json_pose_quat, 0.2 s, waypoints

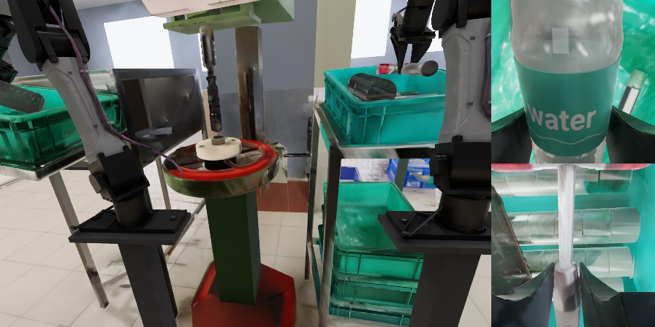R 364 -351 267, 36 0 -93, -13 -99 -4, 25. L 158 763 286, -8 74 -67, 94 28 19, 60. Camera -404 -5 277, 93 15 -34, 13 -99 -7
{"right": {"position": [0.364, -0.351, 0.267], "rotation": [0.011, -0.981, 0.066, -0.181], "gripper": 0.025}, "left": {"position": [0.158, 0.763, 0.286], "rotation": [0.262, -0.517, -0.755, -0.308], "gripper": 0.060}}

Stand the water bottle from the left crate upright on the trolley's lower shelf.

{"right": {"position": [0.351, -0.316, 0.306], "rotation": [0.075, -0.968, 0.071, -0.230], "gripper": 0.004}, "left": {"position": [0.165, 0.731, 0.346], "rotation": [0.274, -0.501, -0.725, -0.384], "gripper": 0.045}}
